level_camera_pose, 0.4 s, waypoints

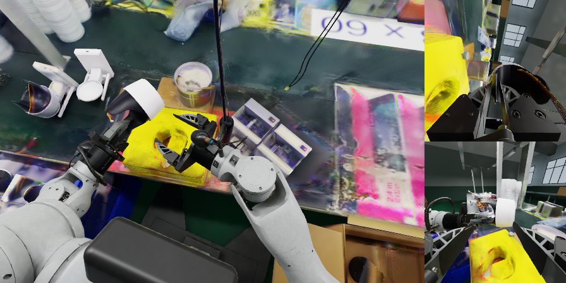R -114 539 256, -81 19 56, 57 1 82, 82. L -236 604 308, 51 3 86, -15 -98 13, 16. Camera 818, 0 93 38, 100 0 0
R472635314419519556557501582082 L441651327551503586485402513016

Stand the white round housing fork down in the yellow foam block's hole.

R470635323422519560561500579082 L441651327551503586485402512000
